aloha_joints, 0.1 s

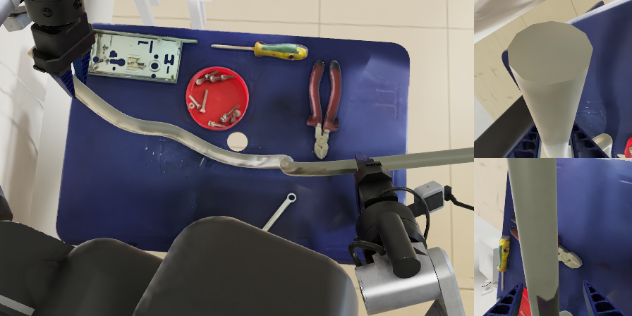R joints 2 -36 21 -138 -18 70 8, 339 -148 146, 62 21 -76, -63 -45 -64, 55. L joints -54 61 -47 -56 93 109 -1, 285 367 162, -52 -14 -84, 85 -14 -51, 26. Camera 130 2 1147, 15 6 -99, 37 -93 0
[-0.947, 1.072, -0.826, -0.984, 1.616, 1.895, -0.010, 0.25, 0.035, -0.629, 0.366, -2.411, -0.315, 1.217, 0.133, 0.53]

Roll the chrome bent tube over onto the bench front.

[-0.947, 1.072, -0.826, -0.984, 1.616, 1.895, -0.010, 0.00, -0.144, -0.633, 0.324, -2.366, -0.473, 1.456, 0.172, 0.55]
